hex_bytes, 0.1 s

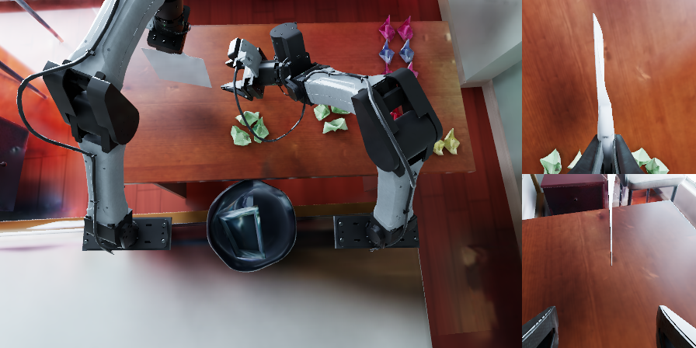R -60 720 382, -90 42 15, 16 0 99, 62. L -186 649 413, -20 98 4, 18 -1 98, 8. Camera 867, 3 98 18, 100 -3 0

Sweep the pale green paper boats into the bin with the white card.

8008008008008008005F1800800800800800800FFF
